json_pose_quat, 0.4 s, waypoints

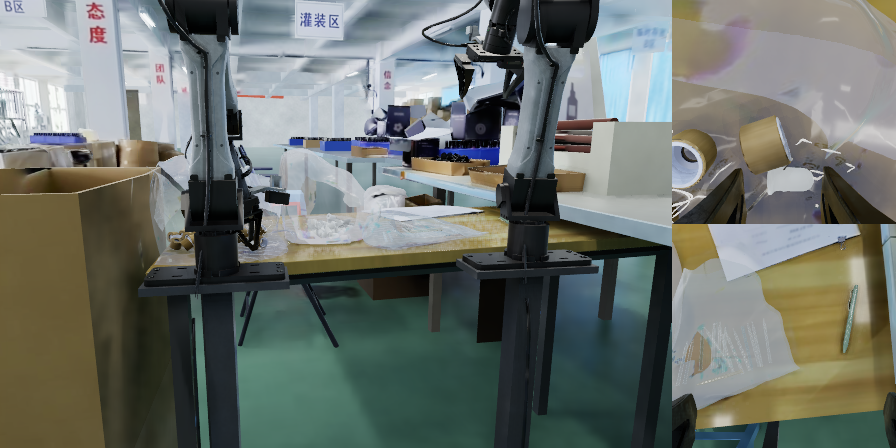R 275 -294 310, 48 0 -88, 2 -100 1, 98. L 221 207 13, 4 -28 -96, -97 -25 3, 41. Camera -692 178 220, 97 -15 -19, -15 -99 0
{"right": {"position": [0.275, -0.294, 0.310], "rotation": [0.001, 0.969, 0.010, 0.245], "gripper": 0.098}, "left": {"position": [0.221, 0.207, 0.013], "rotation": [0.097, 0.785, -0.603, 0.102], "gripper": 0.041}}

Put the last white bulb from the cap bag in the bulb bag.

{"right": {"rotation": [0.001, 0.970, 0.010, 0.245]}, "left": {"position": [0.221, 0.207, 0.010], "rotation": [0.091, 0.785, -0.604, 0.104], "gripper": 0.015}}
